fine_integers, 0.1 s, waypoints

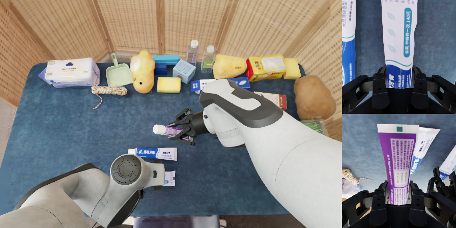R 450 14 142, -9 75 -65, -99 -15 -3, 34. L 279 116 43, 0 2 -100, -99 -12 0, 39. Camera 235 9 837, 38 2 -93, 9 -100 1
45029,1423,14191,-18565,15672,8242,3381,27879,11588,4256,-23441,20752,191,3932

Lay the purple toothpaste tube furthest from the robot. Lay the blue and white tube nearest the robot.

46975,4356,14142,-17356,15406,9320,8,28683,10359,2136,-23478,20780,20,662
